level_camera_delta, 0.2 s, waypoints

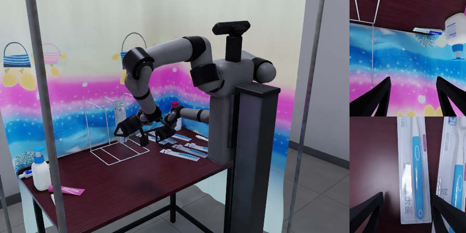R -81 789 1770, -42 83 37, 66 -1 75, 58. L -243 569 1361, -75 57 35, -42 0 -91, 55. Camera 811, 0 34 94, 100 0 0

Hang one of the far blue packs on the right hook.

R500501501500500500501 L500500500500500500501
